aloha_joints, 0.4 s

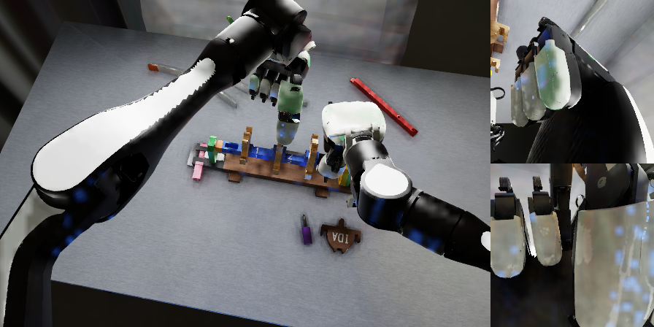R joints -18 -72 54 -80 -47 31, 467 -87 107, 7 50 -86, -99 10 -2, 20, tips 39 97 68, 42 54 75, 24 77 -1, 40 74 -13, 55 71 -26. L joints -1 -107 119 13 65 34, 502 -1 148, -59 -33 -74, 79 -2 -62, 89, tips 13 -131 84, 17 -18 93, 15 -74 14, 32 -73 3, 49 -72 -7. Camera 152 16 750, 40 6 -92, 14 -99 0
[-0.015, -1.859, 2.072, 0.221, 1.136, 0.591, 0.95, 0.013, -0.131, 0.084, 0.017, -0.018, 0.093, 0.015, -0.074, 0.014, 0.032, -0.073, 0.003, 0.049, -0.072, -0.007, -0.321, -1.262, 0.941, -1.397, -0.824, 0.544, 0.21, 0.039, 0.097, 0.068, 0.042, 0.054, 0.075, 0.024, 0.077, -0.001, 0.040, 0.074, -0.013, 0.055, 0.071, -0.026]

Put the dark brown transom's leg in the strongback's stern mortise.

[-0.014, -1.854, 2.071, 0.222, 1.135, 0.588, 1.00, 0.014, -0.131, 0.084, 0.017, -0.019, 0.093, 0.015, -0.074, 0.013, 0.032, -0.073, 0.003, 0.049, -0.072, -0.007, -0.335, -1.093, 0.735, -1.512, -0.704, 0.349, 0.56, 0.038, 0.106, 0.069, 0.042, 0.045, 0.078, 0.024, 0.077, -0.001, 0.040, 0.074, -0.013, 0.055, 0.071, -0.026]
